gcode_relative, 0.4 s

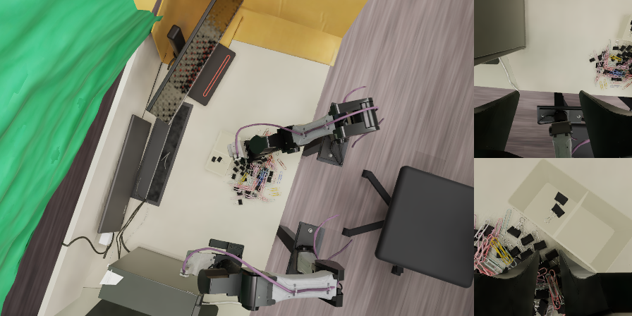R 321 -45 42, 68 44 -59, 51 -86 -5, 28. L 282 279 310, 46 1 -89, 2 -100 0, 87. Camera 308 46 1461, 1 -6 -100, -96 -27 0

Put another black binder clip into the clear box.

T1 G91 G1 X0.7 Y1.1 Z-9.9 A-0.5 B0.6 C0.0 S27.8
